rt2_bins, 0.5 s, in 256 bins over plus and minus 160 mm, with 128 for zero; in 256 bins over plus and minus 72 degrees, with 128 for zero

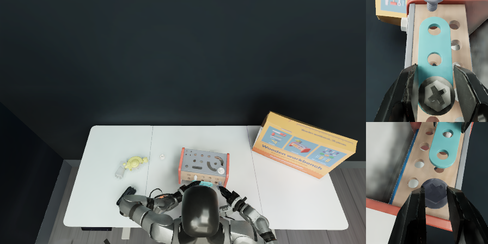R 212 -104 130, 70 64 -30, 19 23 95, 21. L 234 2 125, 57 -81 -12, -18 1 -98, 34. Camera -118 45 1172, 57 4 -82, 4 -100 -2

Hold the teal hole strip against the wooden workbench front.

0 128 128 128 128 128 128 255 129 129 128 128 128 128 255
